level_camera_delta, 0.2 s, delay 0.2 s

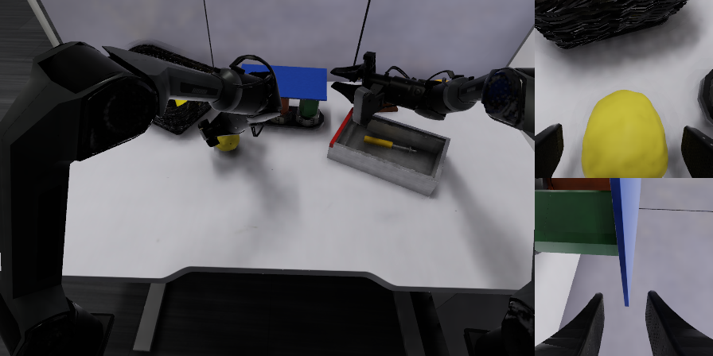R 159 422 641, -80 14 58, -12 -99 7, 29. L -103 480 537, -41 77 49, 79 2 62, 82. Camera 536, -1 77 63, 100 1 0

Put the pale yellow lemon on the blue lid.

R500500500500500500501 L500514504501501500501
